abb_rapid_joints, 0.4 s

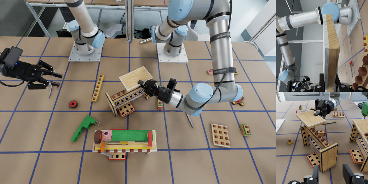R joints 58 -79 92 -60 -42 -142, 526 -310 314, 0 87 -50, 100 0 0, 43. L joints -84 -127 -81 -151 35 270, 488 67 236, -48 -88 1, -1 0 -100, 17. Camera 869 24 809, -50 5 -87, 2 100 4
T_ROB_R: MoveAbsJ [58.0,-79.4,91.7,-59.8,-42.5,-141.8], vmax, fine, tool0;
T_ROB_R: g_MoveTo 42.5;
T_ROB_L: MoveAbsJ [-84.3,-127.1,-81.4,-150.9,34.7,269.5], vmax, fine, tool0;
T_ROB_L: g_MoveTo 16.7;

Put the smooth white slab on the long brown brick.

T_ROB_R: g_MoveTo 42.6;
T_ROB_L: MoveAbsJ [-83.4,-129.3,-83.3,-146.7,35.8,269.4], vmax, fine, tool0;
T_ROB_L: g_MoveTo 0.0;
